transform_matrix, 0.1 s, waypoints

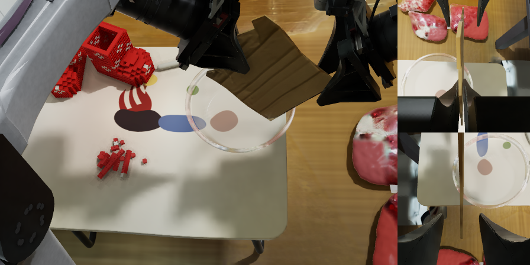R 301 -97 185, -8 85 -53, 99 -1 -17, 45. L 311 7 224, -10 -83 -54, -99 1 17, 2. Camera -12 -13 727, 40 13 -91, 5 -99 -12
right matrix: 0.143 0.986 -0.084 0.301 0.534 -0.005 0.846 -0.097 0.833 -0.166 -0.527 0.185; gripper: 0.045
left matrix: 0.138 -0.985 -0.099 0.311 -0.552 0.006 -0.834 0.007 0.822 0.170 -0.543 0.224; gripper: 0.002

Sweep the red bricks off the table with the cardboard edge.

right matrix: 0.146 0.986 -0.084 0.302 0.534 -0.007 0.846 -0.097 0.833 -0.168 -0.527 0.185; gripper: 0.046
left matrix: 0.210 -0.977 0.025 0.314 -0.559 -0.141 -0.817 0.048 0.802 0.158 -0.576 0.240; gripper: 0.000
